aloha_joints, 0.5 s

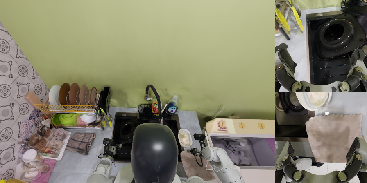R joints -138 -29 148 -139 -10 28 77, 280 -366 117, 38 11 -92, -5 -99 -14, 120. L joints 127 -79 -93 -137 80 -4 -16, 357 241 109, 96 -15 -25, -16 -99 -2, 120. Camera -89 30 1177, 67 3 -74, 3 -100 -2
[2.209, -1.371, -1.625, -2.386, 1.393, -0.063, -0.273, 1.00, -2.410, -0.506, 2.584, -2.430, -0.172, 0.492, 1.336, 1.00]

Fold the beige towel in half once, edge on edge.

[2.209, -1.371, -1.625, -2.386, 1.393, -0.063, -0.273, 1.00, -2.494, -0.456, 2.515, -2.475, -0.186, 0.533, 1.273, 0.41]
